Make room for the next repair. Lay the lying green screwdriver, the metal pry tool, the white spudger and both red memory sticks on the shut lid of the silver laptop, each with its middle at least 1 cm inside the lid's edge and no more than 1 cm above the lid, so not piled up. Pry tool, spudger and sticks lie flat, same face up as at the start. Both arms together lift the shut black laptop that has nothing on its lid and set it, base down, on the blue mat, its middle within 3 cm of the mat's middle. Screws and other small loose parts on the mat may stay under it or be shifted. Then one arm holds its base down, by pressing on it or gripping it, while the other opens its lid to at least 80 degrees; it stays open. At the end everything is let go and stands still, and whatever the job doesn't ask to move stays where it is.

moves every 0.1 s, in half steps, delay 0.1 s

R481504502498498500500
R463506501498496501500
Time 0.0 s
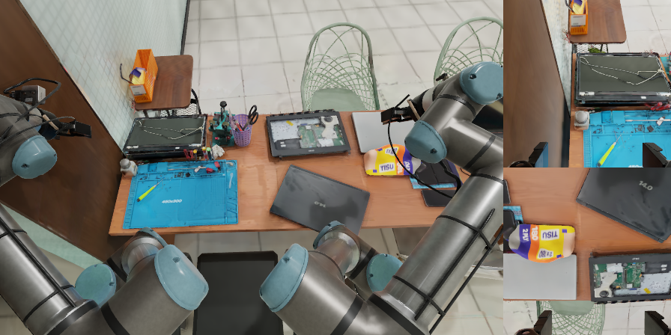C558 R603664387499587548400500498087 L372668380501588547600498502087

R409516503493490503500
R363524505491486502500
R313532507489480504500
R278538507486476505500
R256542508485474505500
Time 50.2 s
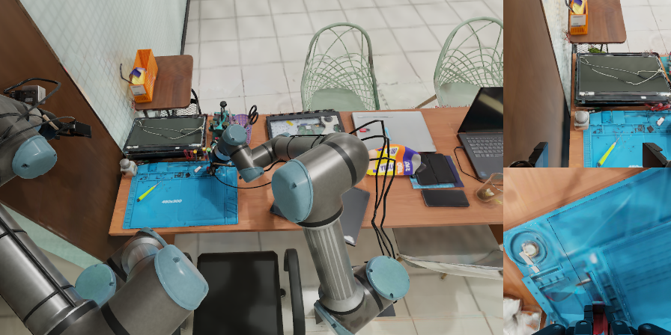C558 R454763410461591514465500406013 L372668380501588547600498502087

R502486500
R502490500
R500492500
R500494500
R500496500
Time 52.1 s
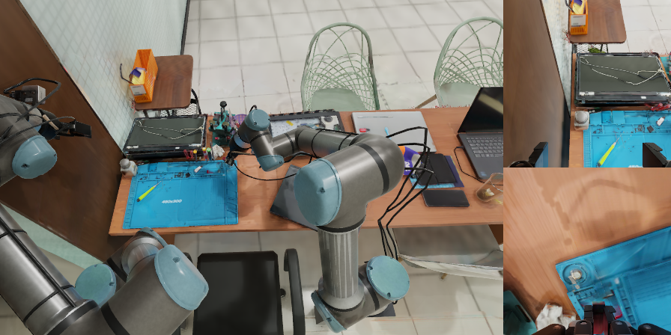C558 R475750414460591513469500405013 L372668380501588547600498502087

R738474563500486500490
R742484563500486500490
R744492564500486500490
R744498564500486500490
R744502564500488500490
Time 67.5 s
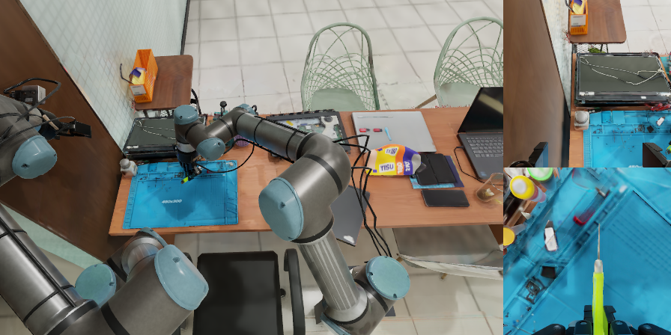C558 R436749391485598486566499425014 L372668380501588547600498502087

R746484571500526500490
R745490578500526500490
R741494584500526500490
R740498590500524500490
R739500594502524500490
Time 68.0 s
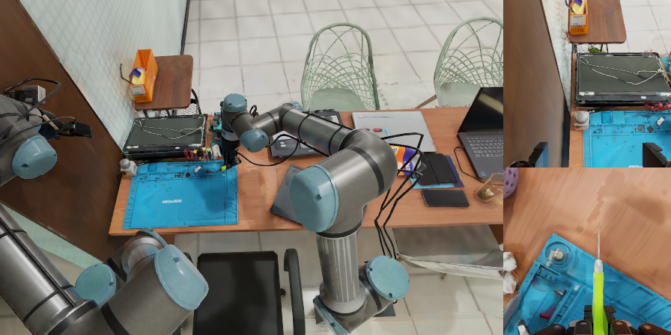C558 R476747404483598489554499416014 L372668380501588547600498502087

R738502595502524500490
R738504597502526500490
R737504599502526500490
R737504599500526500490
R737504599500526500490
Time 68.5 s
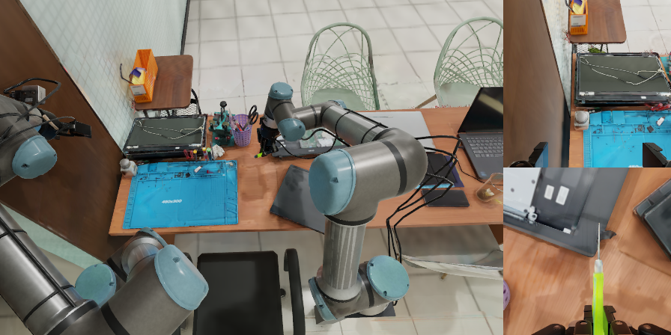C558 R512747419482598491543500410014 L372668380501588547600498502087

R737504599500526500490
R737504599500524500490
R737506601500524500490
R737508601500524500490
R737508601500526500490
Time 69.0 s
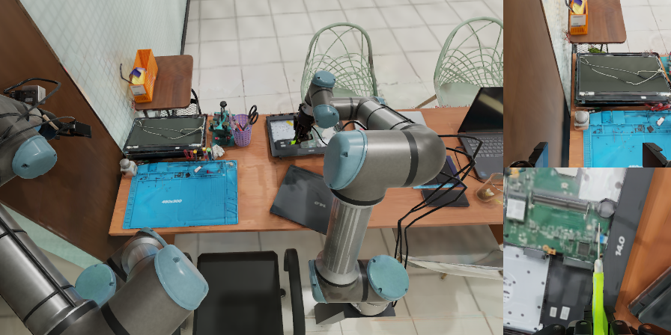C558 R543748433481598494532500405014 L372668380501588547600498502087

R737508599500526500490
R737508599500526500490
R737508599500526500490
R737508599500526500490
R737508599500524500490
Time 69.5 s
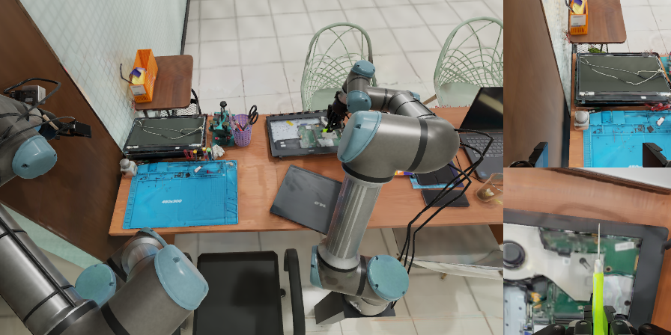C558 R579749448480598496519500402014 L372668380501588547600498502087

R736508599500524500490
R720508593500522500490
R706508586500522500490
R665526568500518500490
R629544553500514500490
